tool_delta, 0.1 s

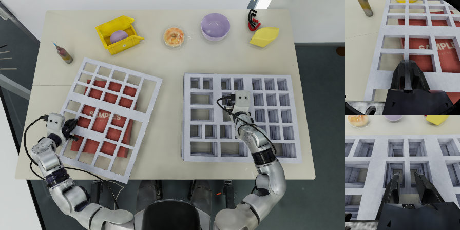R 232 791 270, 1 63 78, 100 0 -2, 29. L -387 804 193, 24 62 74, 95 -2 -30, 8. Camera 880, -1 97 26, 100 1 0

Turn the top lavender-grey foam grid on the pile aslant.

R500500500501500499484 L494500505500500500492
